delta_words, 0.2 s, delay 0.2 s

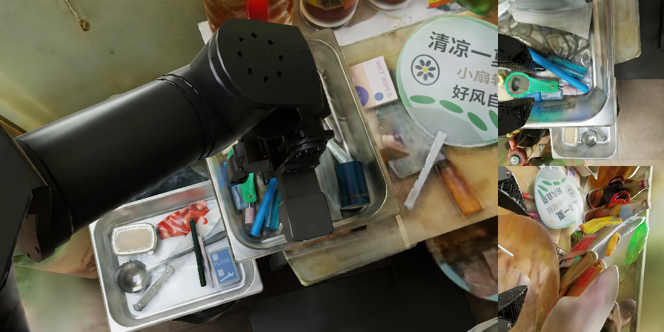R 682 479 273, -50 58 65, 80 2 60, 92. L 13 679 185, -15 99 -4, -96 -15 -22, 33. Camera 757, 1 96 28, 100 -1 0

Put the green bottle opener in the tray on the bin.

L left 3 down 18 away 2 cw 1 open 1
